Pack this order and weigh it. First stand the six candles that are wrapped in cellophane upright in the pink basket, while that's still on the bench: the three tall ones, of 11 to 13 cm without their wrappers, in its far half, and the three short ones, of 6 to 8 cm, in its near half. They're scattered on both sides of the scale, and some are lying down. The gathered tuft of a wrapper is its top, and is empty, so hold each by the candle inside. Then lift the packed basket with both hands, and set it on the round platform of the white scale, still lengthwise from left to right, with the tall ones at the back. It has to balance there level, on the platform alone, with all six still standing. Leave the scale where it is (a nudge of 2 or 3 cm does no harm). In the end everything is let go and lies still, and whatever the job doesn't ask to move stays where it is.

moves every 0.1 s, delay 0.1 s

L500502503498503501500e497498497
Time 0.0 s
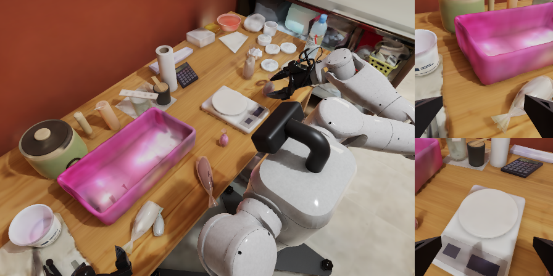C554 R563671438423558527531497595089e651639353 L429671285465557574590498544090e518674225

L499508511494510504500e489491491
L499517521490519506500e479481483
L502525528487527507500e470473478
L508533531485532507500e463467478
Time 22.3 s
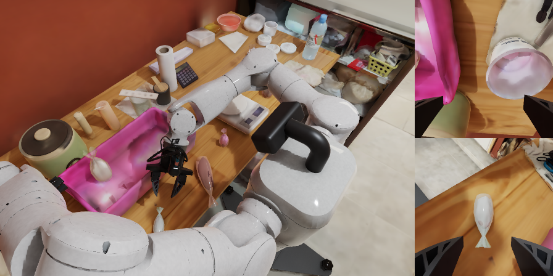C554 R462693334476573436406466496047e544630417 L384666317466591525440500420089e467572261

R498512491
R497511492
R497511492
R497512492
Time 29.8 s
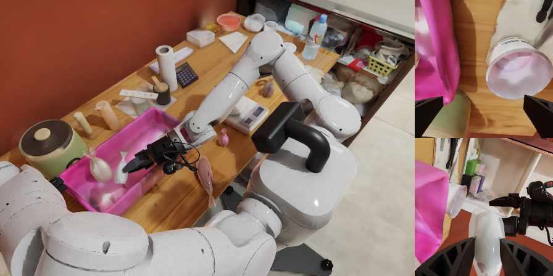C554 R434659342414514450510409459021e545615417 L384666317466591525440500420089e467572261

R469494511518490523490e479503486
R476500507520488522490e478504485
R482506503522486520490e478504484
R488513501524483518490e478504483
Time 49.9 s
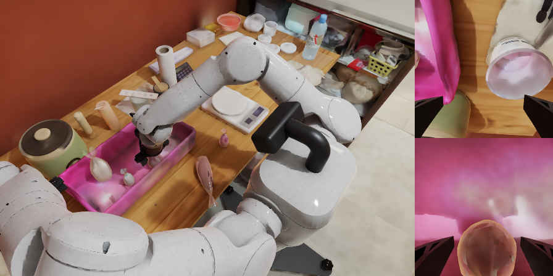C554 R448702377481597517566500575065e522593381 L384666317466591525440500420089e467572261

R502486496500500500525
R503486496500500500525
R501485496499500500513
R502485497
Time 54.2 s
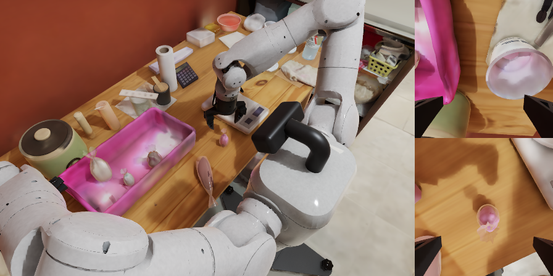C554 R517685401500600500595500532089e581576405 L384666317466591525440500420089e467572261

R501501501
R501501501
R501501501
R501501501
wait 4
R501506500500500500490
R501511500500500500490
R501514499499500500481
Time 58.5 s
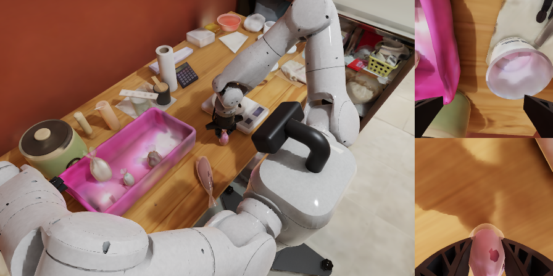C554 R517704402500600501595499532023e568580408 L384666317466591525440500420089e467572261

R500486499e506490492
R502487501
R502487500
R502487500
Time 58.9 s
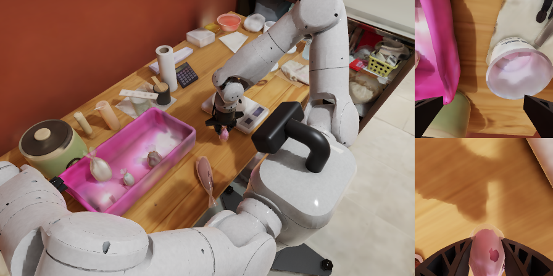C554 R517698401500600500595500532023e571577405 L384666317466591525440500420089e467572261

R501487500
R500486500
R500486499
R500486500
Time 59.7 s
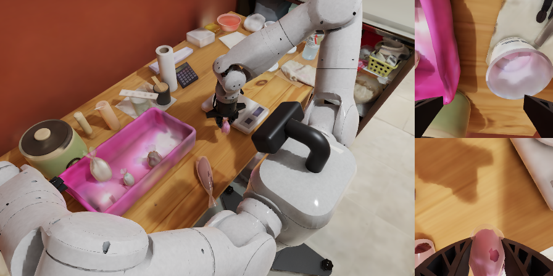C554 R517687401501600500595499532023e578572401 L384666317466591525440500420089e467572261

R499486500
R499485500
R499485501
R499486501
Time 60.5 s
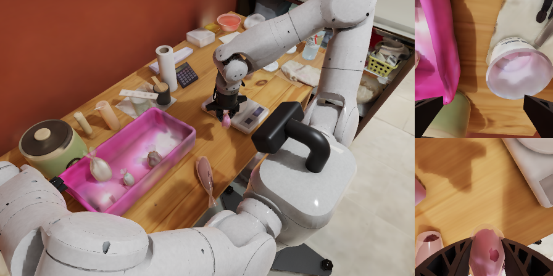C554 R517678401500600500595500532023e582570398 L384666317466591525440500420089e467572261

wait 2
R497499502e498501501
R488497507502499500490e490502502
R474493511504497499490e477503503
R461490513505496498490e466505503
R450489509504495499490e458508503
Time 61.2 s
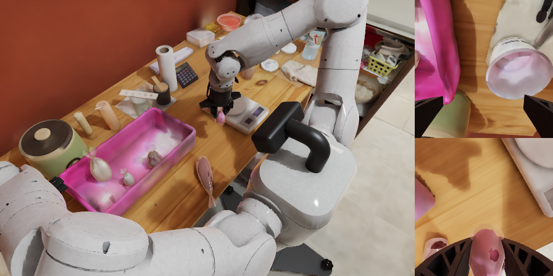C554 R510676405501600504594497534023e576571399 L384666317466591525440500420089e467572261

R443490502503494500490e453512503
R438491494502494500490e451517502
R437494485499494500490e450521501
R441496478497494501490e454524499
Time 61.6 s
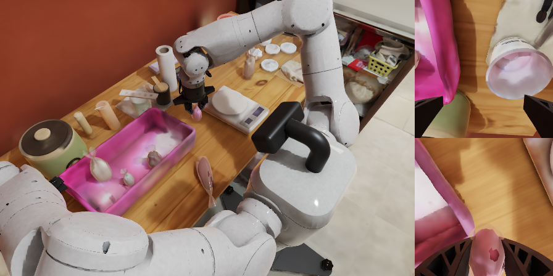C554 R487672405502600507591495541023e558577401 L384666317466591525440500420089e467572261

R448498475496495501490e460524498
R458500475495496501490e467522497
R469501479496497501490e476518497
R482501487497499501490e486511498
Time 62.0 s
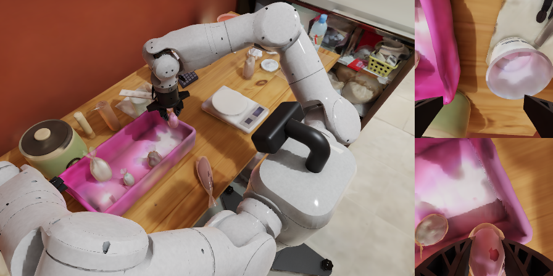C554 R467671397501600502588499547023e543585400 L384666317466591525440500420089e467572261

R493501494e494505499
R498501498
hold
hold
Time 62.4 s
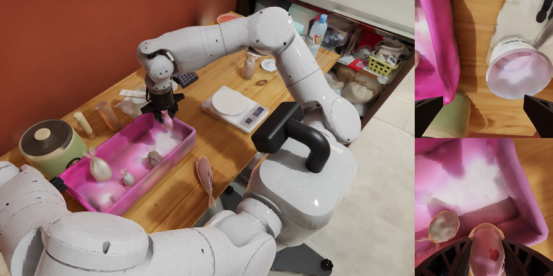C554 R464670394500600500588500547023e540588400 L384666317466591525440500420089e467572261

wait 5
R501506500
R501512501
R502516501
R502515502
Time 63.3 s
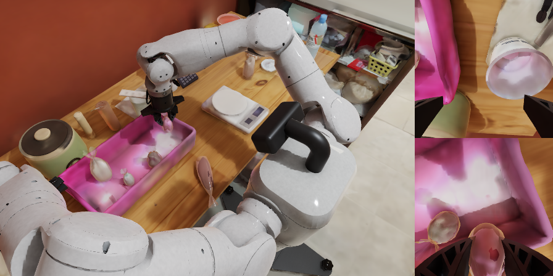C554 R464673394499600500588501548023e539589400 L384666317466591525440500420089e467572261

R502514501e497500497
R502515501e497500497
R503515501
R502515502
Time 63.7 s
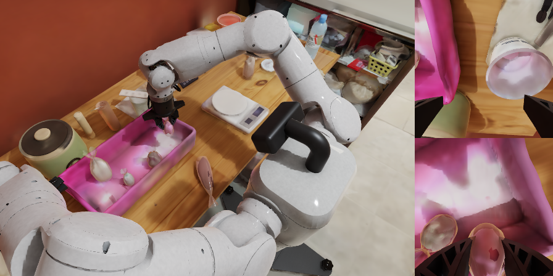C554 R464679394499600499588501548023e538590400 L384666317466591525440500420089e467572261

R502516501
R502516501
R502516501
R502516501
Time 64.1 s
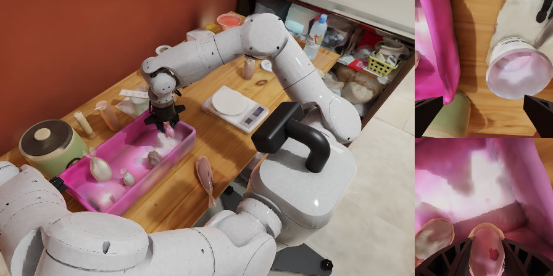C554 R464685394499600500588501548023e537592401 L384666317466591525440500420089e467572261

R502516500
R502516500
R502516501
R502515501
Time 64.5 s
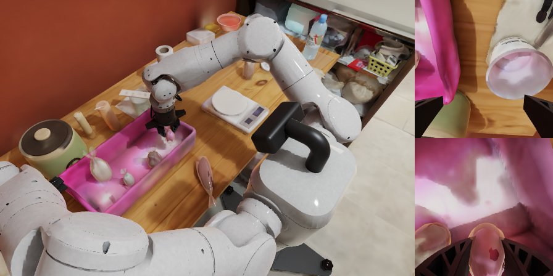C554 R464691394499600500588501548023e536594401 L384666317466591525440500420089e467572261

R502515501
R502516501
R502516501
R502515501
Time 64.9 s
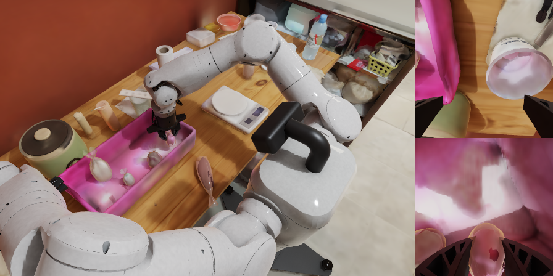C554 R464697394499600499588501548023e534597401 L384666317466591525440500420089e467572261

R501515501
R501515502
R501513502
R501511502
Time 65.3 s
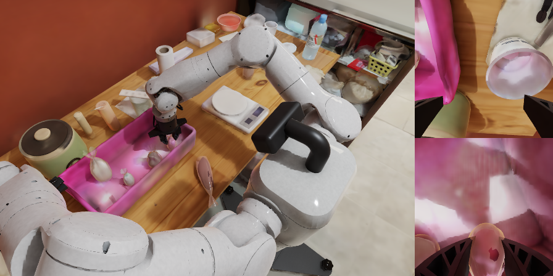C554 R464702394500600499588501548023e533600402 L384666317466591525440500420089e467572261

R501508501
R501506502
R501504502
R501504502
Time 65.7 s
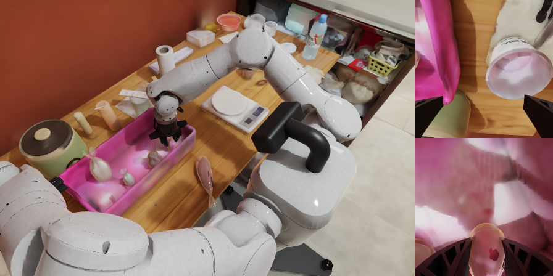C554 R464705394500600499588501548023e532601402 L384666317466591525440500420089e467572261

R500503502501500500526
R501502502501500500526
R501501501500500500517
R501500501
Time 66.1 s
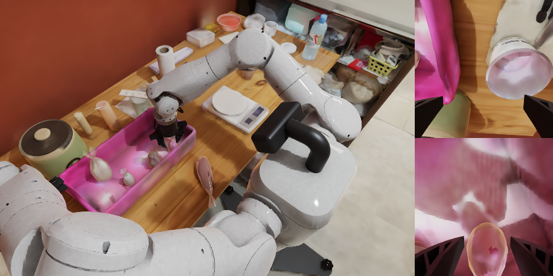C554 R464706394500600500588500548047e532601402 L384666317466591525440500420089e467572261

hold
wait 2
R501495501
R500489501
R500485501
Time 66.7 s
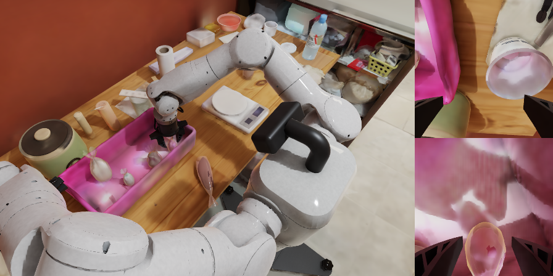C554 R465705394500600500588500548048e532601402 L384666317466591525440500420089e467572261

R499484499
R499484499
R499484499
R499484499
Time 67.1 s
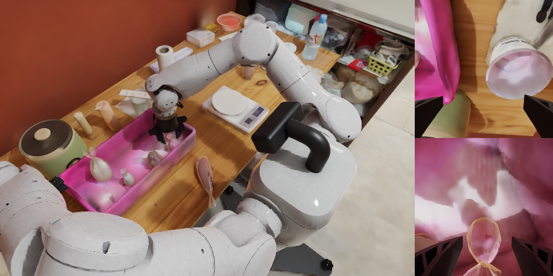C554 R465699395500600500588500548048e534598402 L384666317466591525440500420089e467572261

R499485498
R499485498500500500540
R499484499500499500540
R499484499500499501527
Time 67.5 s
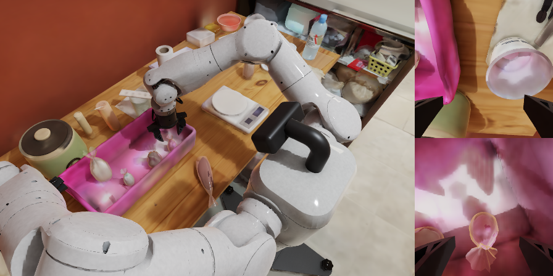C554 R465693394501600500588499548072e535595401 L384666317466591525440500420089e467572261

R498484500500500501508
R499484499
R498484499
R498489500
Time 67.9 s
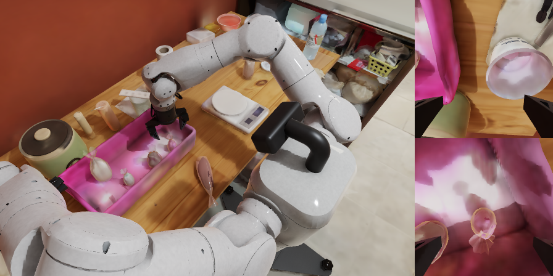C554 R465688394501600500588499548089e536593401 L384666317466591525440500420089e467572261

R499496500
hold
hold
R499498499
R499498499
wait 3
R499497506500503501500e503499502
R499490525500511503500e510496506
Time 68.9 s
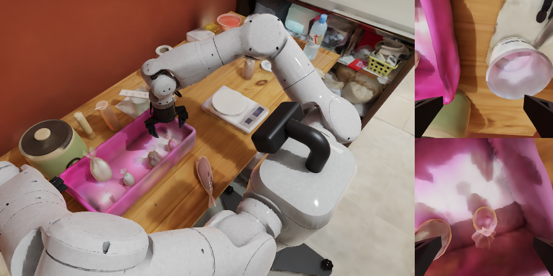C554 R464685394500600500588500548089e538591401 L384666317466591525440500420089e467572261

R500479553501522507500e522492512
R504468580502532511500e534489518
R514460599501539514500e544488520
R528455614500546516500e553489521
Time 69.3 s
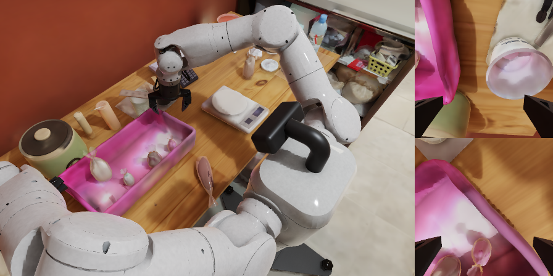C554 R466675418488599503598511514089e548588406 L384666317466591525440500420089e467572261

R547453622498551517500e560493521
R566456623496553519500e566499519
R585464618493555519500e569505515
R601479605490555519500e569513512
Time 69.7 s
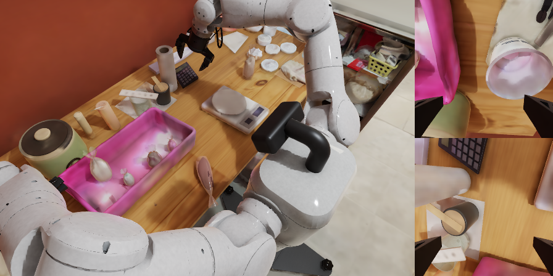C554 R487656466469594515575534444089e573587413 L384666317466591525440500420089e467572261

R609495589488553519500e568520508
R610512569485549517500e562527505
R604527550483544515500e553531502
R591538532482539514500e545533500
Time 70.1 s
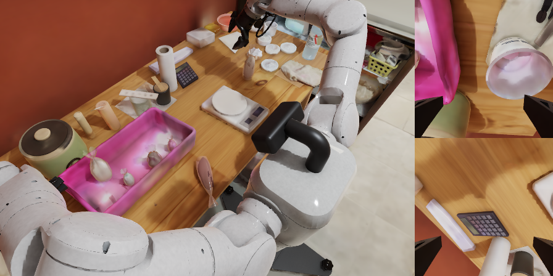C554 R531655499460588525506530405089e599595416 L384666317466591525440500420089e467572261

R576543518483533512500e537532498
R558541507485525510500e528529498
R540533502488518507500e519523498
R523521500493510503500e510514499
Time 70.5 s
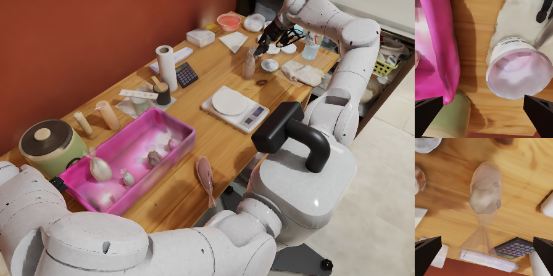C554 R559671505455586523461505408089e613606415 L384666317466591525440500420089e467572261

R509508500498504501500e503505499
R503502501
hold
hold
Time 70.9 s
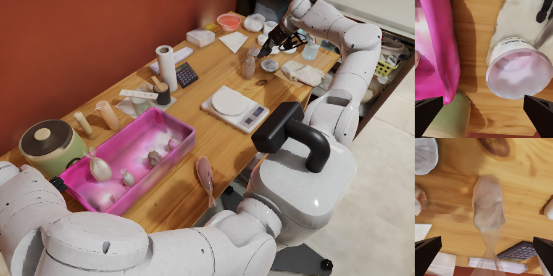C554 R562674505455586523455500410089e616609415 L384666317466591525440500420089e467572261

hold
hold
hold
hold
hold
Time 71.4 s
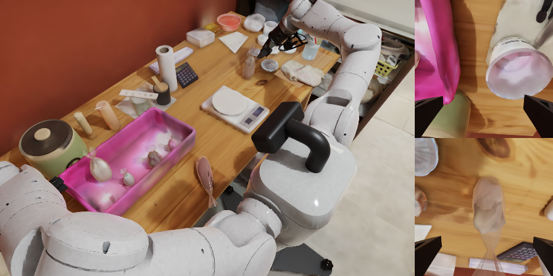C554 R563675505455586523455500411089e615609415 L384666317466591525440500420089e467572261

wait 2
R497504500500500500490
R494509501500500500490
R492511500500499500490
R492511501500499500494
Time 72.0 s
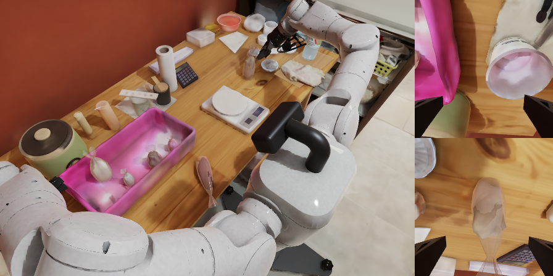C554 R562678505456587523455500411079e614610415 L384666317466591525440500420089e467572261

R492510502
R492510503
R492510503
R493510503
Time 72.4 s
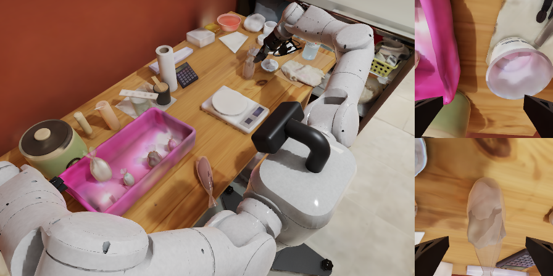C554 R559683506456587522455500410075e612611417 L384666317466591525440500420089e467572261

R493511503
R493511504
R493510504
R493510504
